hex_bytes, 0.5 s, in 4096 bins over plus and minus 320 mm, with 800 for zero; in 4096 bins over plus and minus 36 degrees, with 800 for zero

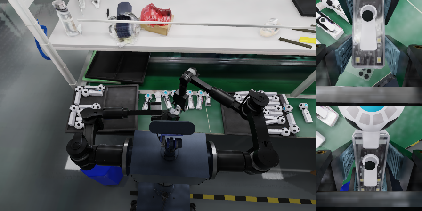R 143 1158 638, 0 100 0, 79 0 -61, 41. L 113 1162 599, 38 79 48, 79 -1 -61, 41. Camera 1321, -1 86 50, 100 1 0

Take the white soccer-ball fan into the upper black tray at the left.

8008008008007FE7C54748008008008008008009D5
